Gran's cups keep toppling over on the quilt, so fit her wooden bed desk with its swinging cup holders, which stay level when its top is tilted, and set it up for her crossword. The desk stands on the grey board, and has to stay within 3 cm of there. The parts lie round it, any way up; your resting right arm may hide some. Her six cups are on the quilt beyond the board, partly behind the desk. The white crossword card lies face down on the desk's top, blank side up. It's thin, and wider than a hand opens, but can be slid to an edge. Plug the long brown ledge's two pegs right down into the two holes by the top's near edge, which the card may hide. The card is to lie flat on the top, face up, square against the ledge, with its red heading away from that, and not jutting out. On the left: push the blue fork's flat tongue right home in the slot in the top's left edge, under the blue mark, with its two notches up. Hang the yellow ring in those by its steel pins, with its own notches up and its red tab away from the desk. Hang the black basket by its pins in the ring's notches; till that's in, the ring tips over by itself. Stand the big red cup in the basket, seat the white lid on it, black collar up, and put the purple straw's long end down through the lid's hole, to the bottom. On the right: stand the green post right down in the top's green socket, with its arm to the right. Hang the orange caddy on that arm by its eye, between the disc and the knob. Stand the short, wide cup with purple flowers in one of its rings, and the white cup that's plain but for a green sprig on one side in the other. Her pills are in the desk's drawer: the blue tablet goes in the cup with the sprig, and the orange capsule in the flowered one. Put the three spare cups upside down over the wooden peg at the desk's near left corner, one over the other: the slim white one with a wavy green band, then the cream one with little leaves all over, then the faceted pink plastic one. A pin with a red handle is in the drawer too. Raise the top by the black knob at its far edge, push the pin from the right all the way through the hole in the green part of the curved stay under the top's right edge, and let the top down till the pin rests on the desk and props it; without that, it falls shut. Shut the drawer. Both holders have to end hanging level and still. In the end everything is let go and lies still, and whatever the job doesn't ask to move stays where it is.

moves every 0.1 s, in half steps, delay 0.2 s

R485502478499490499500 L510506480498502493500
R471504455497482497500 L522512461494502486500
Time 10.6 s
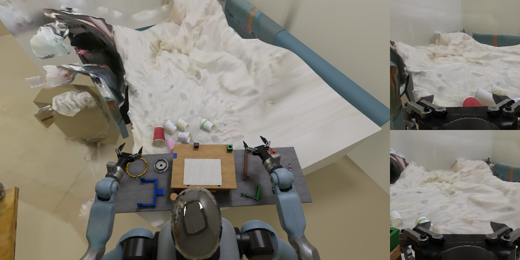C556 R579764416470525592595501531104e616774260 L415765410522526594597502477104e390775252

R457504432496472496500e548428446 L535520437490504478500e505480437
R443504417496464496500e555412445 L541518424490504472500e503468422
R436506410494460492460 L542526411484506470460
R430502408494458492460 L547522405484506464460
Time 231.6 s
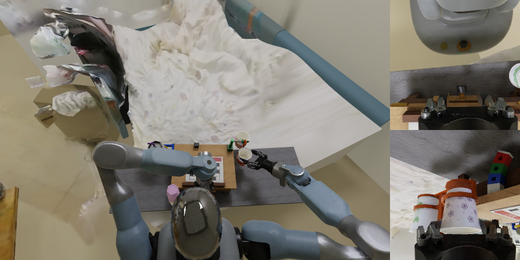C556 R566766389438544565427498431069e638688265 L510773339500600499400500503050e427663338

R501510501
R500504500
hold
hold
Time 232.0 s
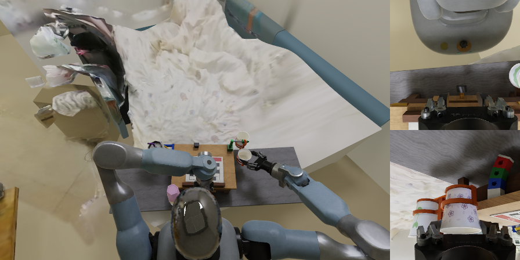C556 R566768389438544565427498431069e638689266 L510773339500600499400500503050e427663338

hold
R500500500501500501516
R500500500501500501516
R500502500499500501513
hold
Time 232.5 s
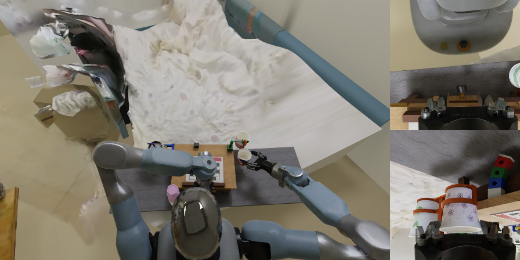C556 R566768389438543565427498431080e638689266 L510773339500600499400500503050e427663338

hold
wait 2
R516490485 L500524500
R530480470 L501546501
R538476464 L497560497
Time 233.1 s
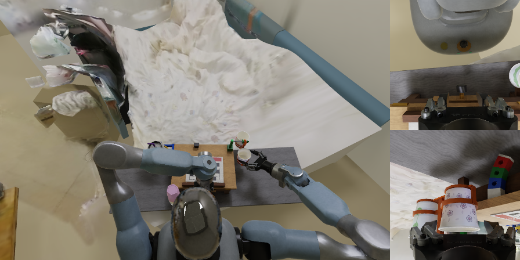C556 R568767388437543565427497431084e637686263 L510776340500600500400500503050e428665340

R533476463 L497560497e506546532
R520486478 L497546497e500546530
R507494493 L500532492
L500514497500500500460
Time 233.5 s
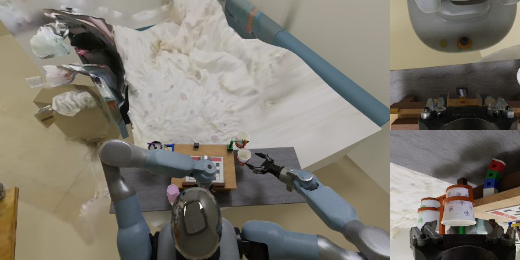C556 R573763382438544565427497432084e634680259 L510785340500600500400500503050e429669343

L500506497500500500460
L500502500500500500460
L500502500500500500477
L500502500500500500477
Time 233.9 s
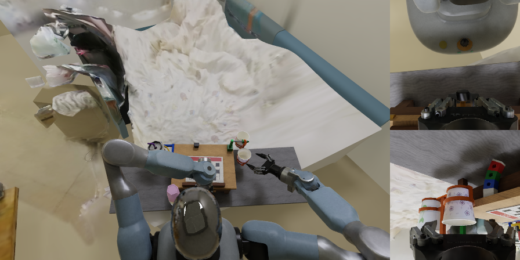C556 R573763382438544565427497432084e633680259 L510787339500600500400500503024e429672345

L500502500500500500477
L499502477492500500490
L498502455483500501490
L498502434475500501490e487540518
L499502429473500500490e485546519
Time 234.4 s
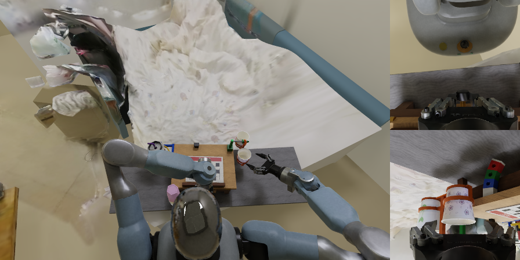C556 R573763382438543565427497432084e633680259 L510787336500600495400500503024e429673346

L499502450482500500490
L499502459484500499490
L499500456483500501490
L499500456483500501490
